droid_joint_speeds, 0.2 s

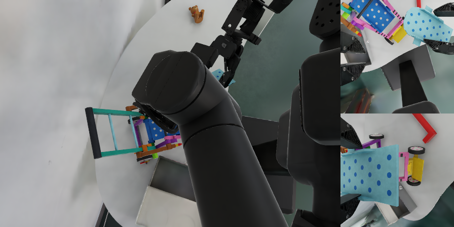R joints -29 -109 42 -151 78 -23 -5, 265 -130 266, 27 69 -68, -72 61 34, 80. L joints 29 162 57 -113 80 41 -72, 281 39 397, -36 -2 -93, -89 31 34, 18. Camera 329 160 963, 5 -23 -97, -98 -21 0

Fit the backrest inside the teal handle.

[0.24, 0.34, -0.51, 0.06, -0.10, -0.26, 0.08, 0.64, 0.01, 0.00, 0.01, 0.00, -0.01, 0.02, 0.00, 0.84]
